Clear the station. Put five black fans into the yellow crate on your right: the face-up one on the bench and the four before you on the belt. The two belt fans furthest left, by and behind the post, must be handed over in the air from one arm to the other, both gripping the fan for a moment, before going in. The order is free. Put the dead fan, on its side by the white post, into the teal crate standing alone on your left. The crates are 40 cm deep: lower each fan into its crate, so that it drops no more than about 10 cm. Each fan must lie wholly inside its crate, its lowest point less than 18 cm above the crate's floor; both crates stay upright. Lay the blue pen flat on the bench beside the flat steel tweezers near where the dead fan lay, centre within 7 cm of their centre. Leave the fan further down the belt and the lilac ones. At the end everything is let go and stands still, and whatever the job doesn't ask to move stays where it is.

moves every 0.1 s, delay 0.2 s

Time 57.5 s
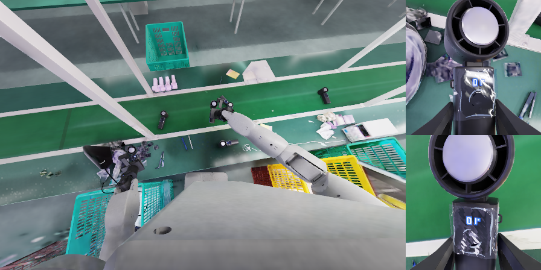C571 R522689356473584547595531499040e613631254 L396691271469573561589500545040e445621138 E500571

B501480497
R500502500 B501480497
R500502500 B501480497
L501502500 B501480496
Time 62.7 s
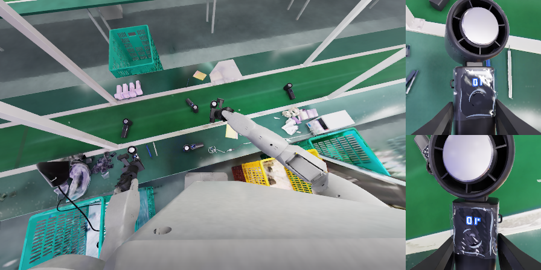C571 R523687356474584548595531497040e612629252 L396689274470573562590500543040e441619140 E500571

B502480496
B502480496
B501480497
B501479497
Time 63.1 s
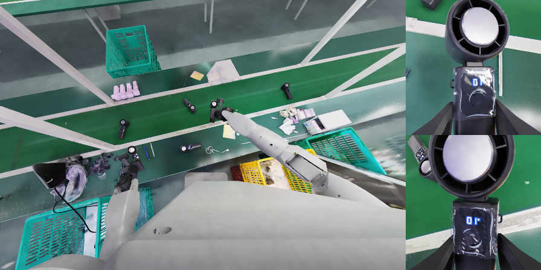C570 R523688358474584548595531497040e611629253 L395690276471573562591500542040e440620142 E500571

B501484498
B500489499
B500494499
hold
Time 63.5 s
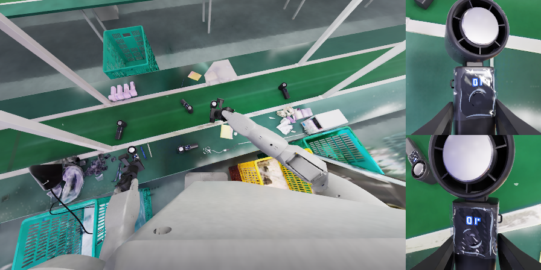C571 R521687357473584547595531499040e610629254 L394690273470573562590500544040e442619139 E500571

hold
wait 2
R511502494501502502490
R522502487503504503490
R533503482503505503490
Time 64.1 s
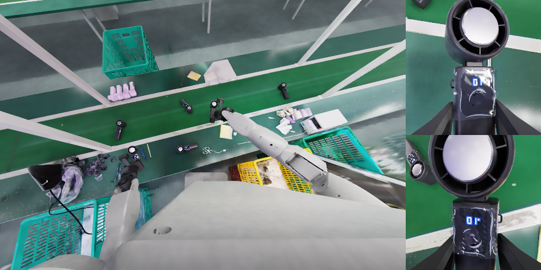C571 R522688357473584548595532498040e613630253 L396691273470573562590500544040e443620140 E500571

R539510476502505502490
R535508477502505502490
R534504478502506502490
R533503478502506502490
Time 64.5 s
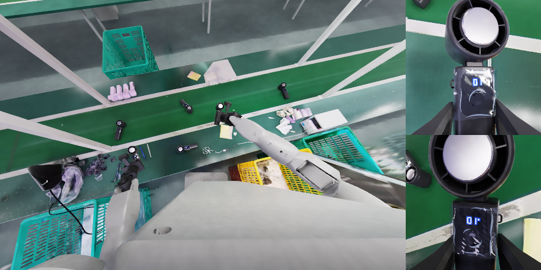C571 R534688351473580553593536493040e622628245 L396691273470573562590500544040e443620140 E500571

R534502479503506503490e524495466
R525505483502503502490e516497474
R525507481501504501490
R526507477501504501490
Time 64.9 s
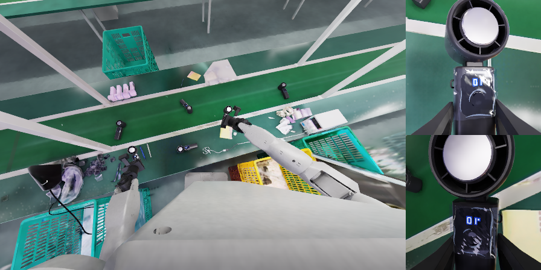C571 R546687345475577559591540486040e632626234 L396691273470573562590500544040e443620140 E500571

R530502477502505502490
R527504484501504501490
R528506484500505500490
R527503482501505501490
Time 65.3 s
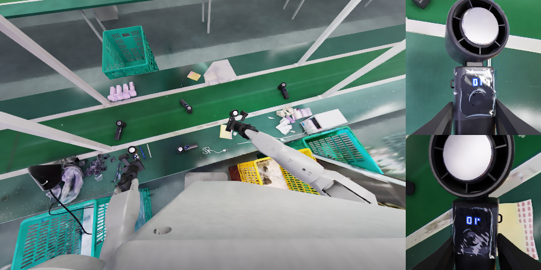C571 R556688338477575562589542482040e639623225 L396691273470573562590500544040e443620140 E500571

R530501478502506501490
R526505482501504500490e513491479
R526507481500504499490e512491479
R526505479500505500490
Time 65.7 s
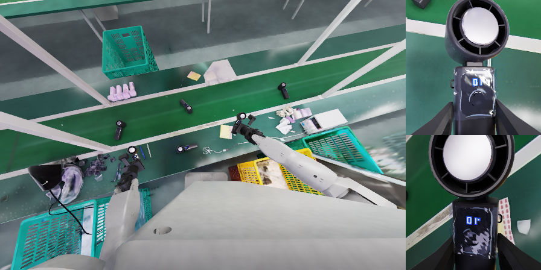C571 R567687332482573565587543476040e645618218 L396691273470573562590500544040e443620140 E500571

R529502477500506500490
R527503484500504499490
R526505483500504498490
R527503481500506499490
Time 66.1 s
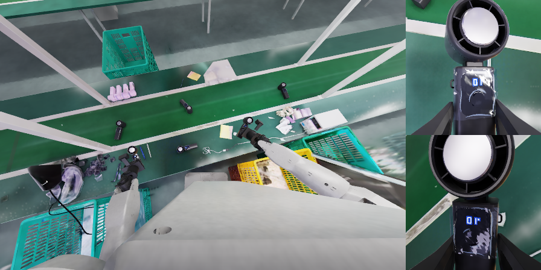C571 R577688325487573566585543470040e650613211 L396691273470573562590500544040e443620140 E500571

R531502478500507499490
R525505481498504498490
R525505481498504497490e510487486
R527502481499505497490e510486485
